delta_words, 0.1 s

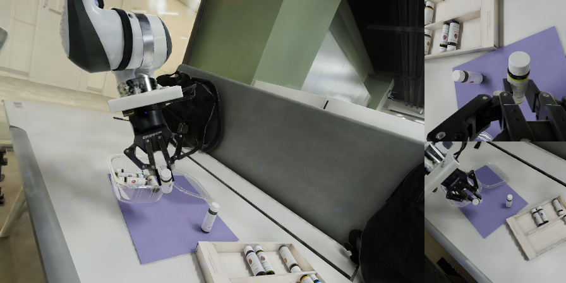R -30 225 448, 58 77 -25, -80 50 -32, 22. Camera 345, 9 24 97, 94 -34 0

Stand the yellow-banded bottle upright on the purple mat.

R right 13 down 20 near 16 tipnear 14 ccw 6 tipleft 2 close 22
